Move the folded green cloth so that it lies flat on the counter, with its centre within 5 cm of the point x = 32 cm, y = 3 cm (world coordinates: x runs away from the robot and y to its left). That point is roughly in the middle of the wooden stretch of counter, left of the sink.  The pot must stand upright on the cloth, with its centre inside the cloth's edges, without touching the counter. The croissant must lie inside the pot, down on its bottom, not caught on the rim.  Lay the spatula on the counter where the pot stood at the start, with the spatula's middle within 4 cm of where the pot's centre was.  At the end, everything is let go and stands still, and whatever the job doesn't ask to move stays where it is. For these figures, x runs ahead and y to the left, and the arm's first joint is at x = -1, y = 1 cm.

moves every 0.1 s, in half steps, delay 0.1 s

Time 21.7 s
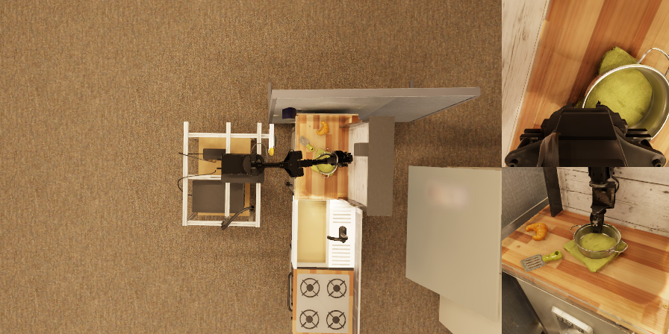C592 R585999247486599494593516535023

R499504502
hold
hold
hold
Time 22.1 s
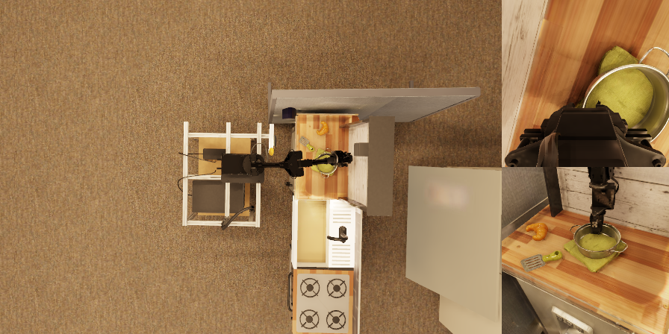C592 R585999247485599494593516534023

hold
hold
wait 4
R498472504
R496444507
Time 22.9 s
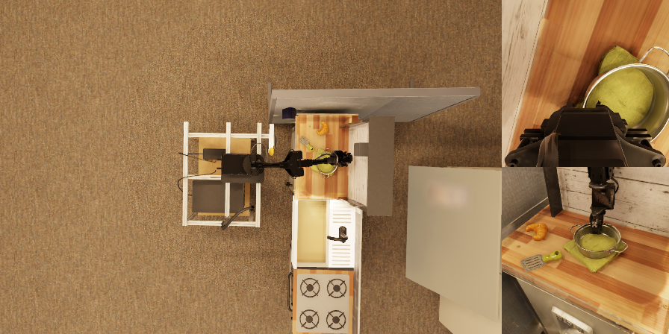C592 R585999247485599494592516535023

R491442520499510497527
R493444535500518491527
R483464552499526493515
R475480562499534493500
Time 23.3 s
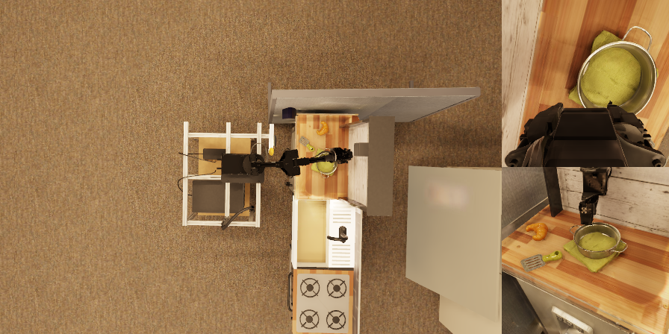C592 R583992254488599496597513521049

R472492569499534493500
R475494571500532491500
R487494545501518494500
R484494546501518494500
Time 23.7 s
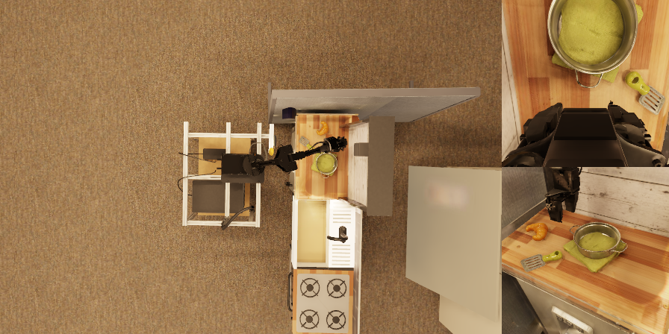C592 R578992267490599498599510501049

R483494552500530491500
R486494542499518493500
R487500541501516494500
R491508534501524494500
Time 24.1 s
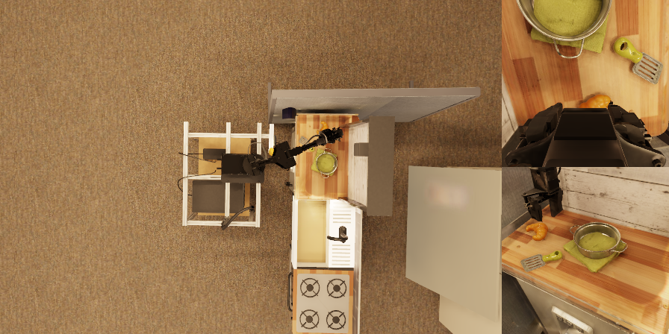C592 R575992276494600499598506481049

R490508531499520493500
R493502521500510496500
R497510510499508497500
R502514501500512496500
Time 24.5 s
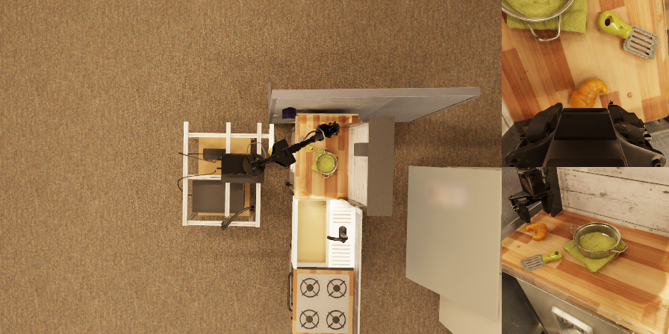C592 R573994281496600500596503471049

R502516501500510496500
R499514502499508497500
R501514503499508497500
R500516500499508497500
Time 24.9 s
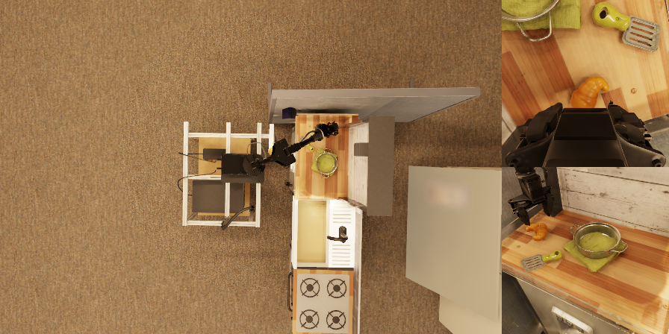C592 R573996281499600501593501464049

R500514500499508497500
R500510500
hold
hold
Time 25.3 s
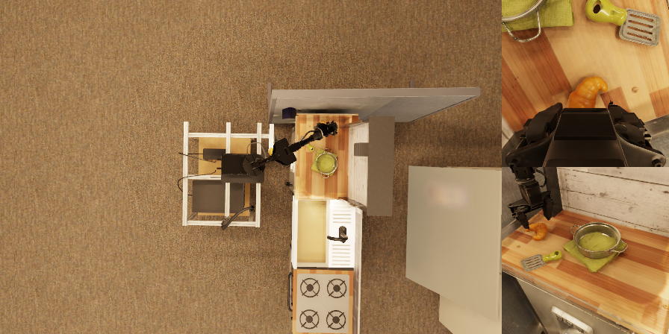C592 R573998282500600501592501460049

R502500496
R502500496
hold
hold
hold
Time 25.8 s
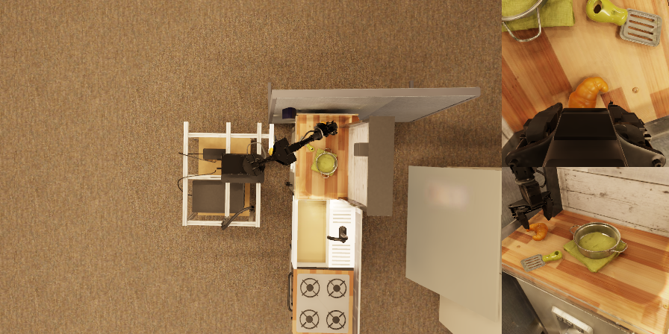C592 R573999282500600501592500460049

R503514499
R504528500
R503536499
R503536499
R504520497499502502494
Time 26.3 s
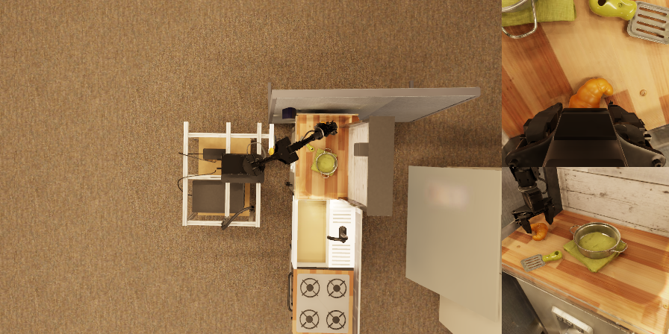C592 R574999283501600501592500460049

R502506496499502502494
R501500498500500500488
R501500498500500500488
R503500499500500500488
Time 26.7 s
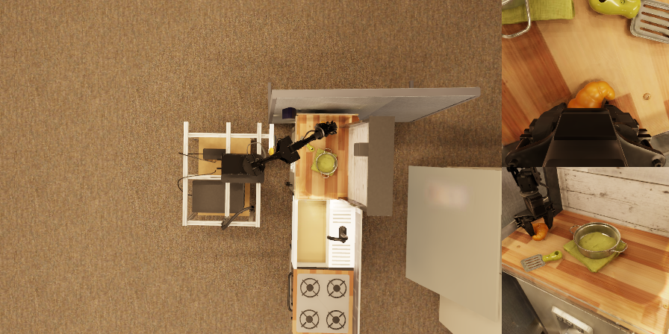C592 R574999282500600501592500460038

R503498499500500500488
R501500498500500500488
R501500498500500500488
R501500498500500500494
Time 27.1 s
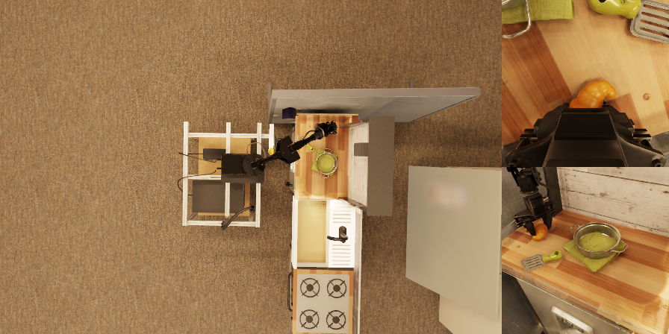C592 R574999282500600501592500460033

R500500500500500500494
R500468500500500500494
R500438500500500500504
R500452500
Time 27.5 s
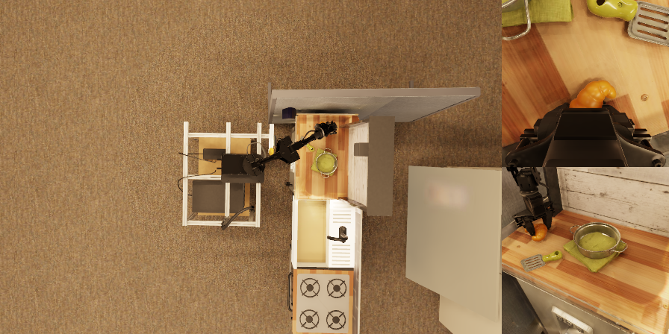C592 R573999282498600500592502460033

R505474503
R500494500
hold
hold
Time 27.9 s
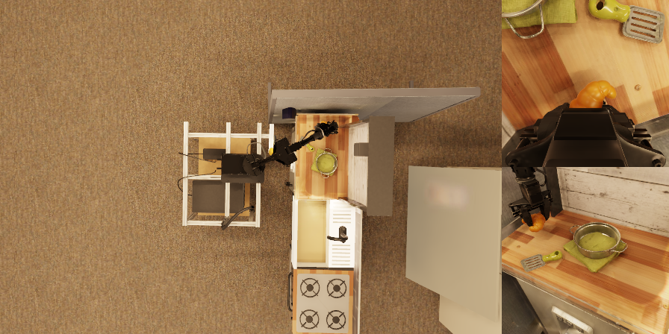C592 R574998282500600501592500460033

R499474493
R500450488
R503450477501488498500
R508458464502478496500
R507476445501472498500
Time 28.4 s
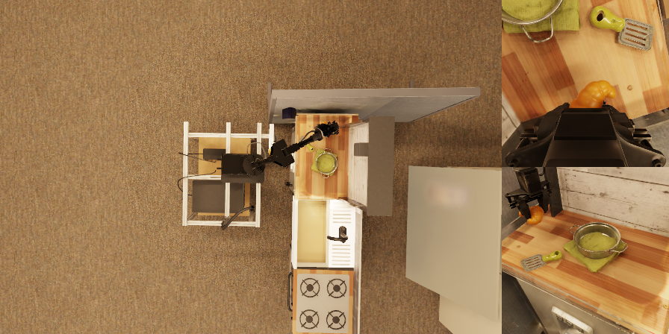C592 R574991279500600500595501468033

R507488438500468500500
R503498431500468500500
R503502427500468500500
R506500426500468500500
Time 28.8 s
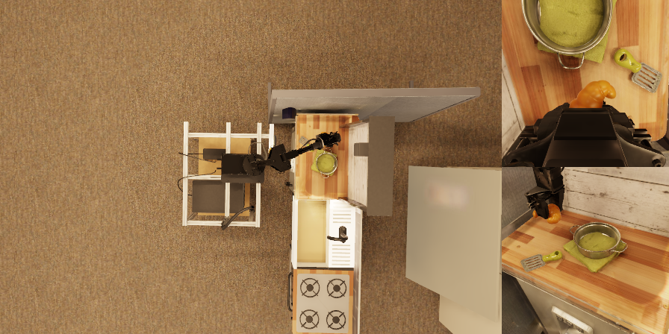C592 R574990267498600500600502494033

R509500430501468498500
R507502429501468498500
R506502430501466498500
R507510438501466498500
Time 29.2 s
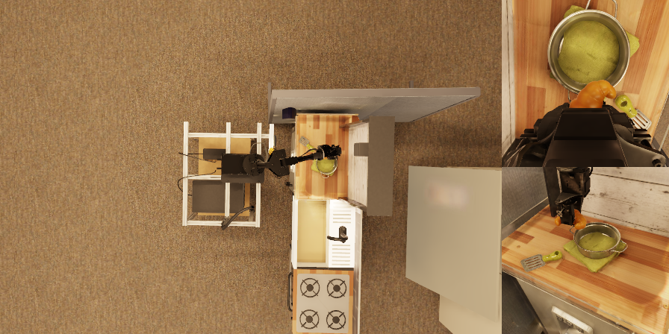C592 R575990253498600500598502521033

R505518446501468498500
R502530458501484498500
R502536471
R500536479500498500500
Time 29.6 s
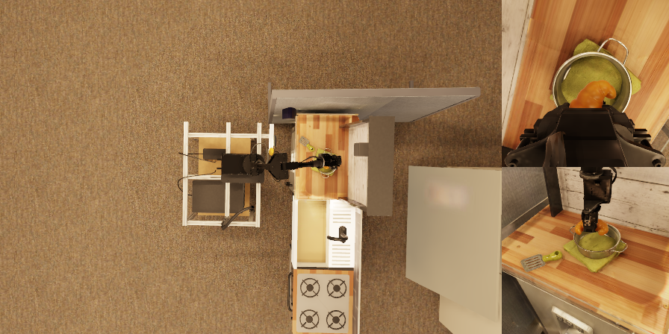C592 R577993246501600500594499535033

R499522490
R498520495
R500522496
R497524496
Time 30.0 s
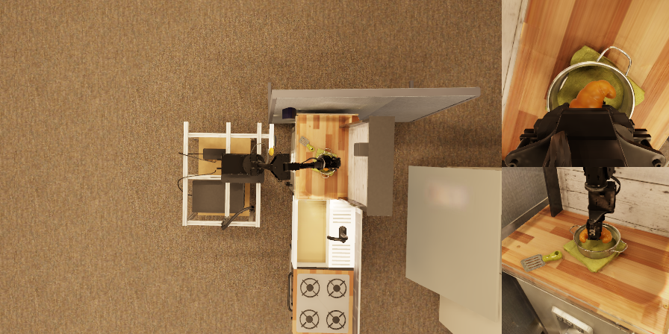C592 R577998244501600500593499536033

R497520496
R500518496
R500518496
R498518495
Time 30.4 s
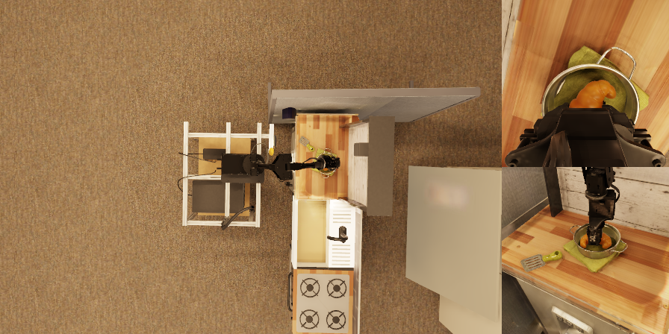C592 R577999244501600500593499536033

R497514496500500500514
R499508497500500500506
R499506497
R500504496
